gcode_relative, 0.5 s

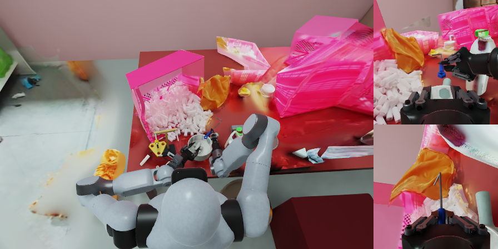R 573 -186 164, 97 2 -26, -24 -24 -94, 15. L 463 -80 184, 72 -61 -32, -67 -74 -10, 40. Camera -115 19 1256, 56 -4 -83, -6 -100 0

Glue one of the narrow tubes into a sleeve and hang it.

T1 G91 G1 X-8.5 Y10.7 Z7.6 A7.9 B6.1 C-3.4 S0.0
T2 G91 G1 X-40.1 Y46.6 Z-13.3 A-3.6 B-4.6 C0.3 S40.2
